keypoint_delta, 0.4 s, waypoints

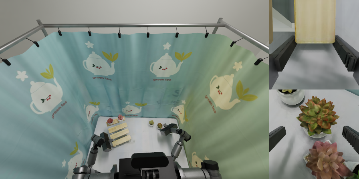R 299 1182 563, -30 80 52, 86 0 50, 79. L -221 1209 395, 34 93 14, 39 -1 -92, 51. Camera 1250, 0 72 70, 100 0 0

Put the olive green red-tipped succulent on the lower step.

R486546527495499495502499502 L500500500496500509504500491
